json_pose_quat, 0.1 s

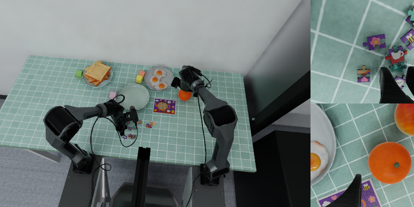R 404 -168 101, 23 -10 -97, -40 -92 0, 99. L 191 154 20, 0 0 -100, -94 -35 0, 24. Camera -153 -37 979, 46 3 -89, 9 -100 2
{"right": {"position": [0.404, -0.168, 0.101], "rotation": [0.026, 0.971, -0.201, 0.124], "gripper": 0.099}, "left": {"position": [0.191, 0.154, 0.020], "rotation": [0.001, -0.821, 0.571, 0.001], "gripper": 0.024}}

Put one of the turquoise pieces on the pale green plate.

{"right": {"gripper": 0.100}, "left": {"position": [0.187, 0.154, 0.014], "rotation": [0.001, -0.822, 0.569, 0.001], "gripper": 0.025}}
